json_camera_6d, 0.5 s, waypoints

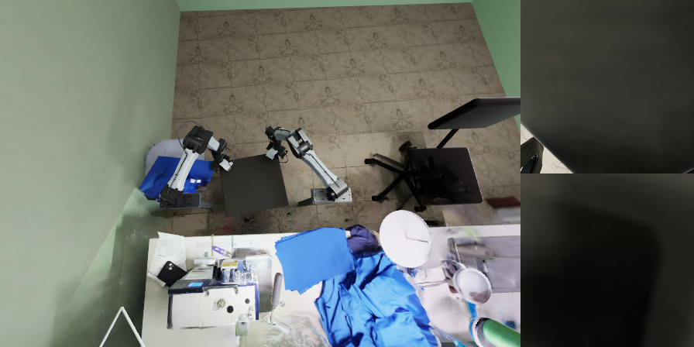R -282 -48 1350, 2 49 87, -56 73 -39, 98. L 122 -138 1349, 7 47 88, -81 -49 33, 98. Camera 997, 0 -22 -98
{"right": {"position": [-0.282, -0.048, 1.350], "rotation": [0.827, 0.480, -0.293, -0.561, 0.728, -0.394], "gripper": 0.098}, "left": {"position": [0.122, -0.138, 1.349], "rotation": [-0.586, 0.734, -0.343, -0.807, -0.493, 0.325], "gripper": 0.098}}

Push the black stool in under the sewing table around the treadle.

{"right": {"position": [-0.259, -0.022, 1.332], "rotation": [0.800, 0.472, -0.371, -0.598, 0.678, -0.427], "gripper": 0.098}, "left": {"position": [0.120, -0.082, 1.346], "rotation": [-0.606, 0.674, -0.421, -0.793, -0.470, 0.388], "gripper": 0.098}}
